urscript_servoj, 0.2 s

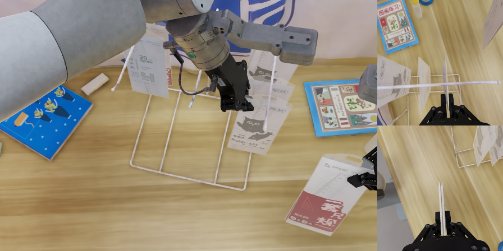R joints 123 74 -124 -109 57 44 65, 331 -200 278, -9 53 -84, 92 -27 -27, 7. L joints -105 15 115 -70 -63 24 -58, 456 -41 252, -12 -47 -88, -99 17 4, 4. Camera 139 42 884, 40 2 -92, 4 -100 0
servoj([2.1408, 1.2923, -2.1727, -1.9084, 0.9910, 0.7744, 1.1415]) # right
rq_move(228) # right
servoj([-1.8333, 0.2679, 2.0069, -1.2228, -1.1040, 0.4246, -1.0206]) # left
rq_move(241) # left

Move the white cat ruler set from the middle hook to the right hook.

rq_move(255) # right
servoj([-1.8319, 0.2747, 2.0030, -1.2342, -1.1041, 0.4209, -1.0070]) # left
rq_move(192) # left
